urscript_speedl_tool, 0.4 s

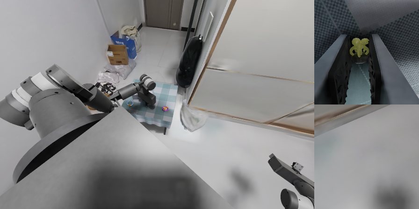R 672 652 62, 52 65 54, 72 -1 -69, 86. L -83 778 524, 0 100 -1, 79 -1 -61, 12. Base. Head 42 56. Camera 792, 0 83 56, 100 0 0

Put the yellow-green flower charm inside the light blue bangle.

speedl(in_tool([0.000, 0.000, 0.000, 0.00, 0.00, 0.00]), a=5) # right
rq_move(0) # right
speedl(in_tool([-0.005, 0.005, -0.047, 0.00, -0.01, 0.01]), a=5) # left
rq_move(238) # left
set_base([0.000, 0.000, 0.000])
set_head([0.00, 0.00])
